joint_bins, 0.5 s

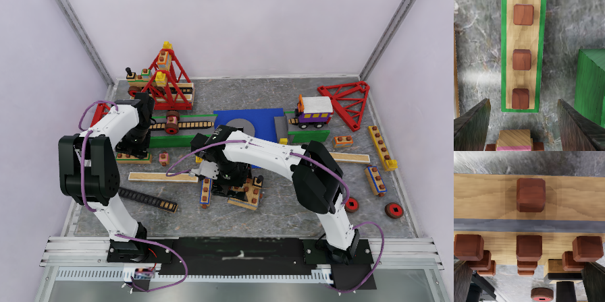R joints 58 121 101 -79 -1 -20, 181 -27 86, -10 -14 -99, 98 -21 -7, 77. L joints -2 104 75 -61 -30 -94, 331 348 68, 1 50 -87, 100 2 2, 47. Camera -110 4 850, 49 3 -87, 1 -100 -3

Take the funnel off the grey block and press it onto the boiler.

142 111 103 144 142 70 188 128 128 128 128 128 128 139
